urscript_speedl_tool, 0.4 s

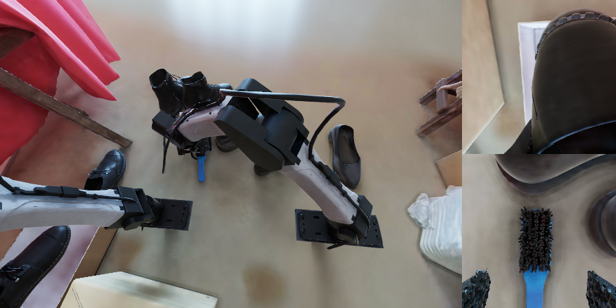R -153 625 354, -4 91 41, 99 -1 11, 71. L -525 505 -115, 7 98 -18, -94 12 31, 3. Camera 719, -4 89 45, 100 4 0

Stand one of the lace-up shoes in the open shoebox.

speedl(in_tool([0.001, -0.001, -0.001, 0.00, 0.01, 0.00]), a=5) # right
rq_move(59) # right
speedl(in_tool([0.001, 0.004, 0.058, 0.00, 0.16, 0.00]), a=5) # left
rq_move(255) # left
